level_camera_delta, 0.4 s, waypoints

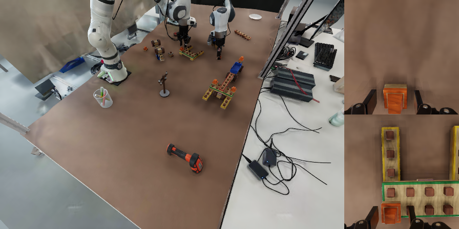R 86 686 1199, 3 100 0, 73 -2 -69, 45. L 397 746 1116, 18 98 -6, 29 1 96, 54. Camera 765, -1 83 56, 100 2 0

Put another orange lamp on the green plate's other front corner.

R492475498500499503499 L504499500501501499499
